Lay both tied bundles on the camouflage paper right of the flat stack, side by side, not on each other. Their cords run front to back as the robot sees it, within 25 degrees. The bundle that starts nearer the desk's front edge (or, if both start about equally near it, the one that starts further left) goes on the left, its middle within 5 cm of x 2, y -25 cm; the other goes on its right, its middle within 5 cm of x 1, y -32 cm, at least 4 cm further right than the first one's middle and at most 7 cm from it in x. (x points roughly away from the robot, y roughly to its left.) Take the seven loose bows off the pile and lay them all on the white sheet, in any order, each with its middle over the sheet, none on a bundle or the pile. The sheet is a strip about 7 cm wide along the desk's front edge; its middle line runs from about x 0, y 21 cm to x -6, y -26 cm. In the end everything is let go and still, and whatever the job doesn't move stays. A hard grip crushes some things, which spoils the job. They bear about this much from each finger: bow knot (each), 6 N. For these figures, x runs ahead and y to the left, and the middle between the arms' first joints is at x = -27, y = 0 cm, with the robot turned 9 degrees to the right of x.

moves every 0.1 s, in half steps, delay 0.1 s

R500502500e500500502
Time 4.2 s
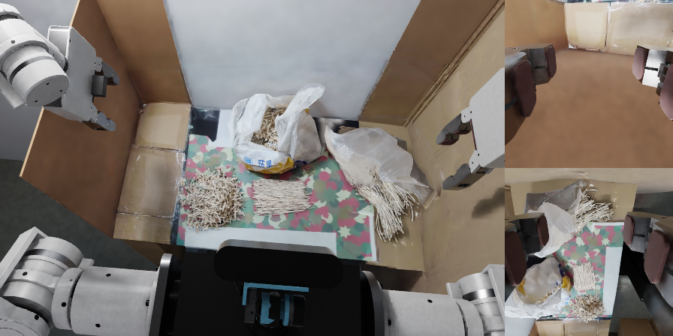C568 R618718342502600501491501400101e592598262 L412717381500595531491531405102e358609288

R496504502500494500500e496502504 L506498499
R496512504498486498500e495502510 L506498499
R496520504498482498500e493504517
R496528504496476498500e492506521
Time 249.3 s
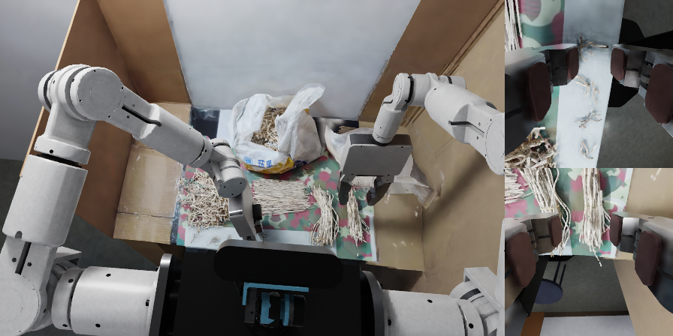C568 R581785340503597476600496493069e589620308 L507812316524594475501474403053e436640338

L483450538515506513500
L468456577530514524508
L453472606543520536500
L468498577532516525500
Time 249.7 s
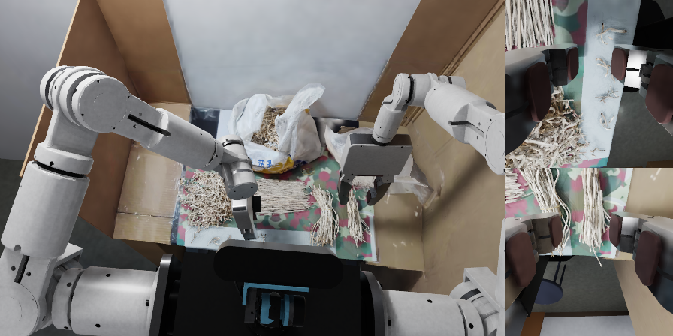C568 R581785340503597476600496493070e589620308 L500805330505600493495493400044e444632328

L487518537515508513509
L491516513504502506500
L500504502
hold
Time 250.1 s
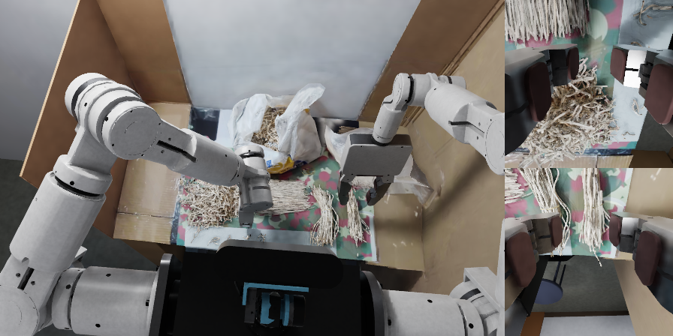C568 R581785340503597476600496493070e589620308 L498807336500600500492500400053e453631320

hold
L500500500500500500506
hold
hold
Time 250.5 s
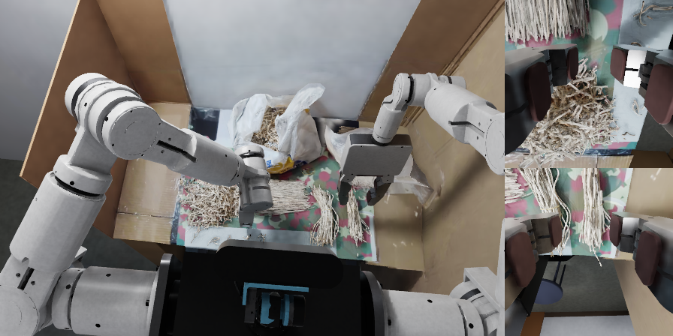C568 R581785340503597476600496493069e589620308 L498807336500600500492500400048e453631320

L500500500500500500509
hold
hold
L500500500500500500508
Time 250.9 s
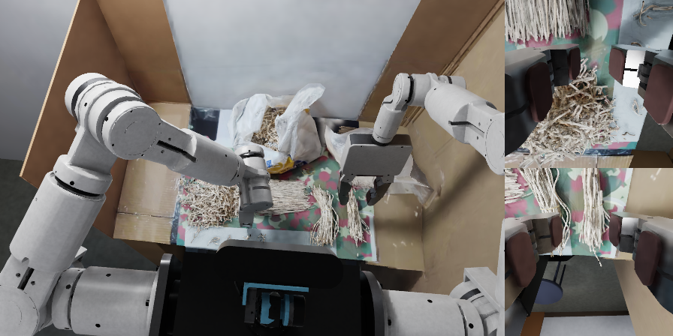C568 R581785340503597476600496493070e589620308 L498807336500600500492500400053e453631320

hold
hold
hold
hold
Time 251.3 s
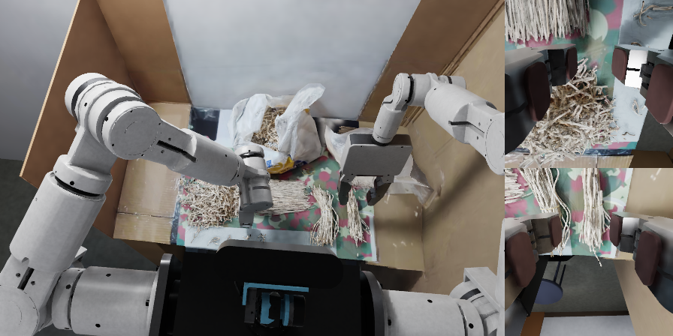C568 R581785340503597476600496493070e589620308 L498807336500600500492500400048e453631320

L500500500500500500507
hold
hold
L500500500500500500509
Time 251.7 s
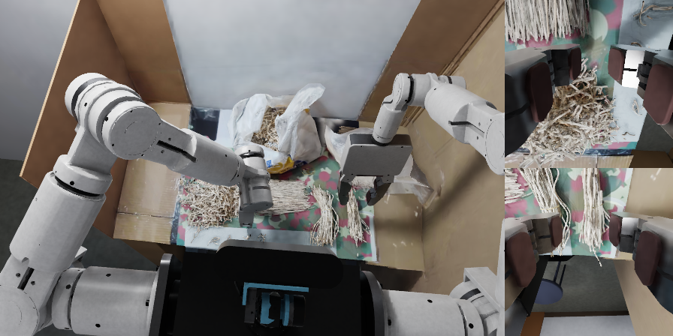C568 R581785340503597476600496493070e589620308 L498807336500600500492500400053e453631320

hold
hold
L500500500500500500508
hold
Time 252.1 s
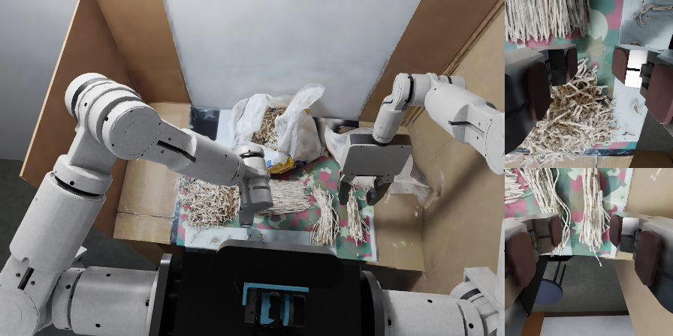C568 R581785340503597476600496493069e589620308 L498807336500600500492500400046e453631320

hold
hold
hold
L500500500500500500507
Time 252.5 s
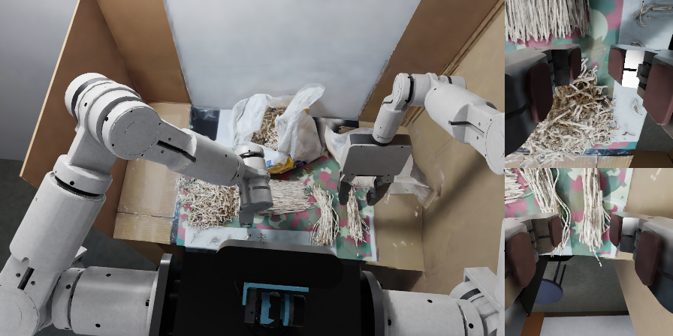C568 R581785340503597476600496493070e589620308 L498807336500600500492500400053e453631320

hold
hold
L500500500500500500508
hold
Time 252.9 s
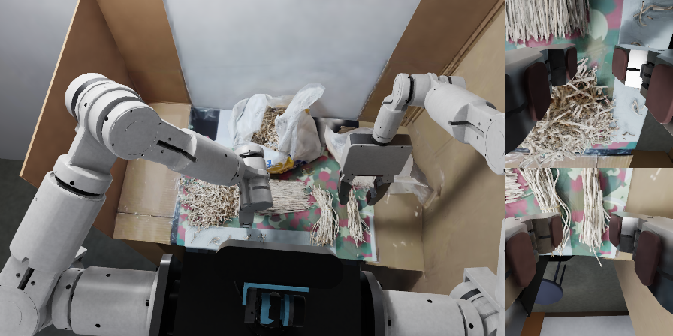C568 R581785340503597476600496493070e589620308 L498807336500600500492500400046e453631320

hold
L500500500500500500508
hold
hold
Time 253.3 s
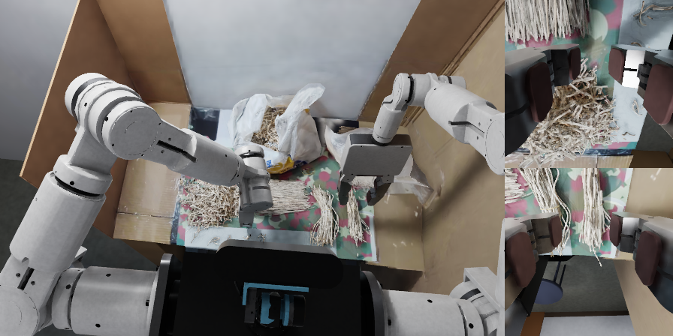C568 R581785340503597476600496493069e589620308 L498807336500600500492500400051e453631320

L500500500500500500505
hold
L500500500500500500506
hold
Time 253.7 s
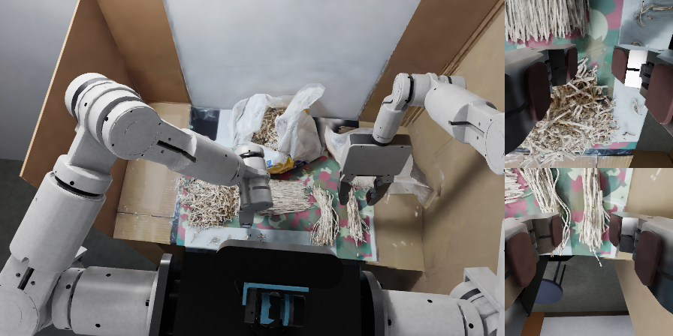C568 R581785340503597476600496493070e589620308 L498807336500600500492500400052e453631320

hold
L500500500500500500508
hold
hold
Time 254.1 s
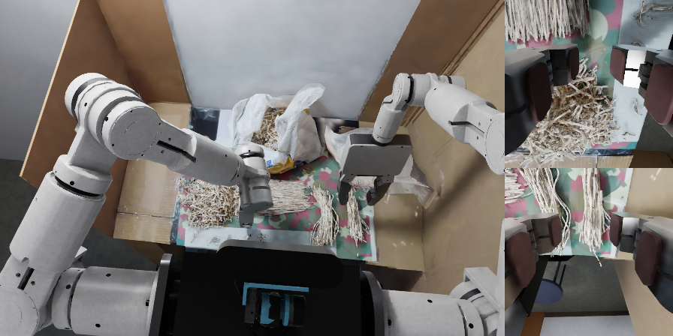C568 R581785340503597476600496493069e589620308 L498807336500600500492500400045e453631320

L500500500500500500508
hold
hold
hold
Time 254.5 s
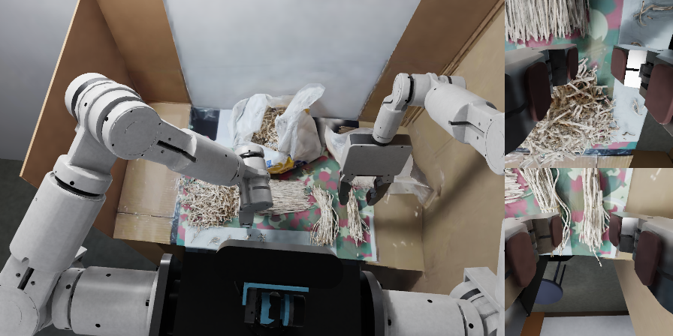C568 R581785340503597476600496493070e589620308 L498807336500600500492500400048e453631320

hold
L500500500500500500507
hold
hold
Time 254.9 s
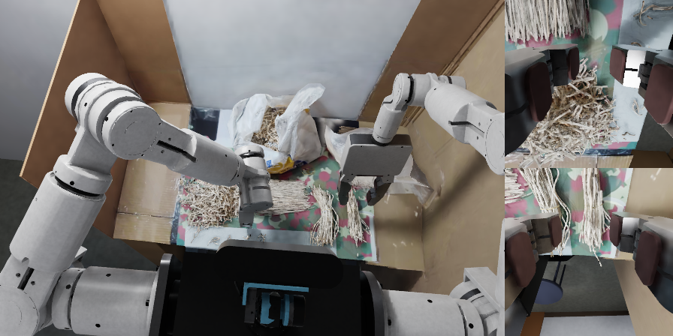C568 R581785340503597476600496493069e589620308 L498807336500600500492500400044e453631320

L500500500500500500509
hold
hold
L500500500500500500509
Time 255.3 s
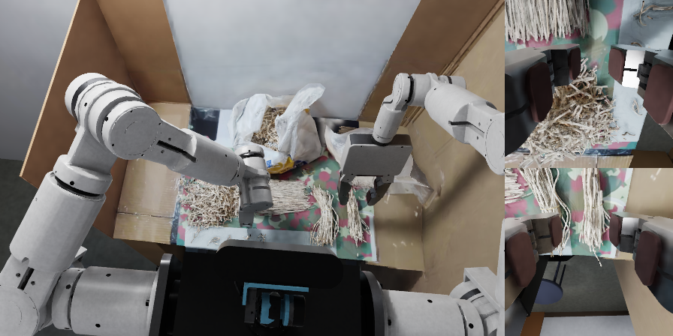C568 R581785340503597476600496493070e589620308 L498807336500600500492500400050e453631320

hold
hold
L498500500500500500505
L500500500
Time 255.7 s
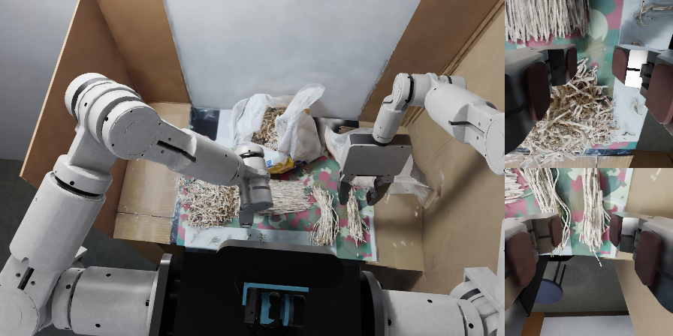C568 R581785340503597476600496493069e589620308 L498807336500600500492500400045e453631320

hold
hold
hold
L500500500500500500508
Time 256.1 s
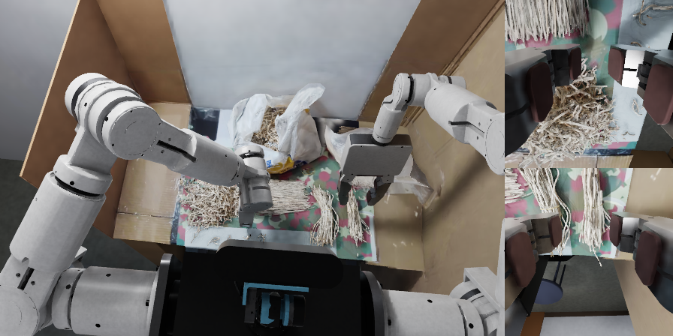C568 R581785340503597476600496493069e589620308 L498807336499600500492500400051e453631320

hold
hold
L500500500500500500508
hold
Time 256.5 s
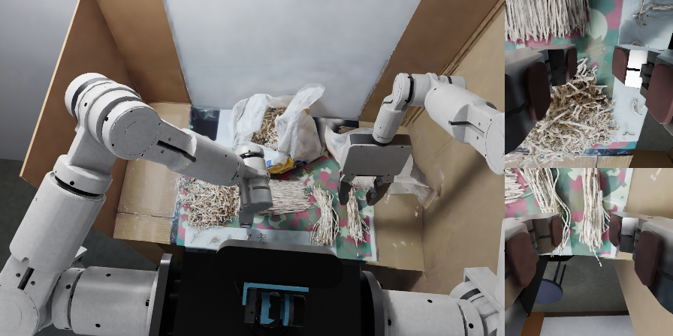C568 R581785340503597476600496493070e589620308 L498807336499600500492500400046e453631320

hold
L500500500500500500507
hold
L500500500500500500506
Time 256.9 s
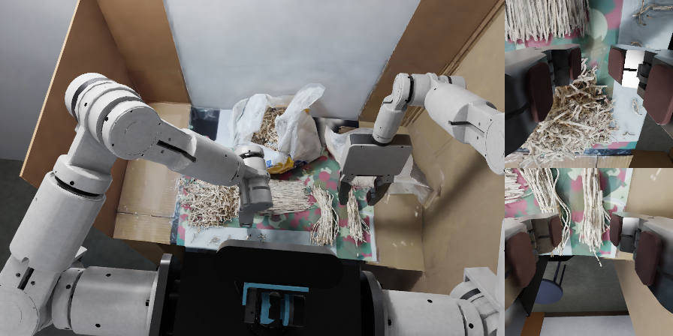C568 R581785340503597476600496493069e589620308 L498807336499600500492500400053e453631320

hold
hold
L498500500500500500509
hold
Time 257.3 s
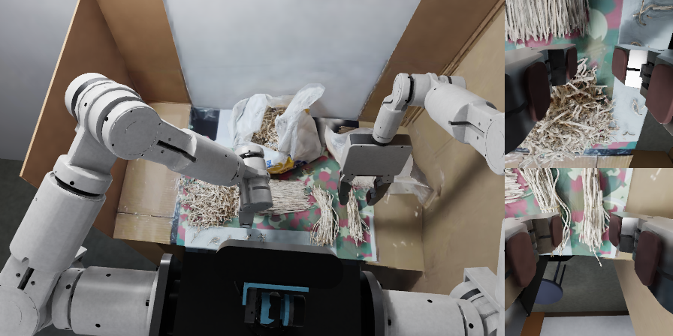C568 R581785340503597476600496493070e589620308 L498807336500600500492500400048e453631320

hold
L500500500500500500507
hold
L500502500500500500505
